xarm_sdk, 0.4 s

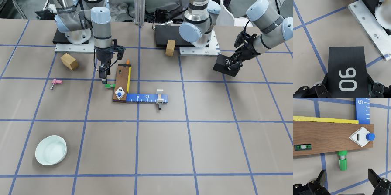R 349 -161 59, 38 -2 -92, 92 -5 38, 87. L 263 468 90, -20 -32 -93, -89 46 3, 71. Camera 891 -2 803, -51 5 -86, 1 100 5
right.set_servo_cartesian([349.4, -160.9, 58.7, 157.4, -0.1, 86.8])
right.set_gripper_position(843)
left.set_servo_cartesian([263.0, 468.3, 90.3, 178.4, -22.2, -117.0])
left.set_gripper_position(692)

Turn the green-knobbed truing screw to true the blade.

right.set_servo_cartesian([349.4, -160.8, 58.8, 157.4, -0.1, 86.8])
right.set_gripper_position(846)
left.set_servo_cartesian([348.3, 380.0, 92.4, 178.4, -16.4, -108.8])
left.set_gripper_position(301)
